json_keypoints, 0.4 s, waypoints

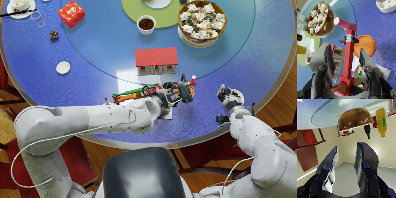R 475 -346 183, 87 11 -48, 1 97 24, 29. L 437 -139 271, 62 -66 -43, -76 -35 -55, 45. Camera 58 -22 1139, 36 1 -93, 1 -100 -1
{"right": {"points": [371.0, -358.9, 240.5, 475.1, -369.8, 176.8, 475.7, -322.1, 188.6]}, "left": {"points": [362.9, -59.7, 322.1, 412.7, -150.4, 253.1, 461.7, -127.4, 288.9]}}

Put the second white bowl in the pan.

{"right": {"points": [362.3, -409.5, 158.6, 449.6, -411.9, 72.5, 436.4, -363.2, 72.5]}, "left": {"points": [363.0, -59.9, 322.1, 412.5, -150.7, 253.0, 462.1, -127.5, 289.2]}}
